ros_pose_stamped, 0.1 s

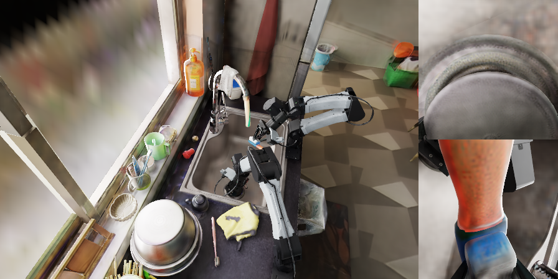R 186 -221 79, 53 35 -77, 71 30 63, 28. L 249 -80 -190, 18 -6 -98, -40 -92 -1, 85. Camera 184 642 982, 19 -65 -74, -96 -28 0
right_pose: {position: {x: 0.1863, y: -0.2212, z: 0.0790}, orientation: {x: 0.505, y: 0.793, z: 0.312, w: 0.139}}
right_gripper: {position: 0.0283}
left_pose: {position: {x: 0.2494, y: -0.0798, z: -0.1898}, orientation: {x: 0.974, y: -0.203, z: 0.096, w: 0.012}}
left_gripper: {position: 0.0851}

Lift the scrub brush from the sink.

right_pose: {position: {x: 0.1863, y: -0.2213, z: 0.0790}, orientation: {x: 0.505, y: 0.793, z: 0.312, w: 0.139}}
right_gripper: {position: 0.0000}
left_pose: {position: {x: 0.2545, y: -0.0851, z: -0.1958}, orientation: {x: 0.974, y: -0.203, z: 0.101, w: 0.018}}
left_gripper: {position: 0.0443}
